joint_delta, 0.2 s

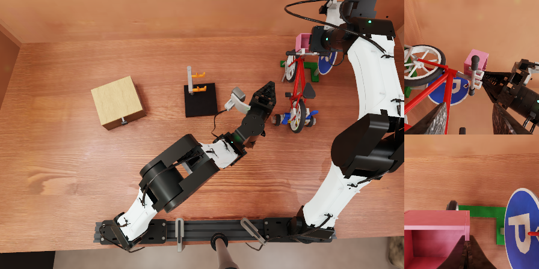R joints -8 122 117 -47 -3 -5, 551 -327 204, 60 -4 -80, -6 -100 1, 3. L joints -53 129 68 63 -25 -91, 409 -172 170, 89 -46 3, -2 3 100, 39. Camera 60 23 786, 32 2 -95, -1 -100 -2

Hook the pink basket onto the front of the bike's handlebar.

R501505489510500504497 L500500500500500500501
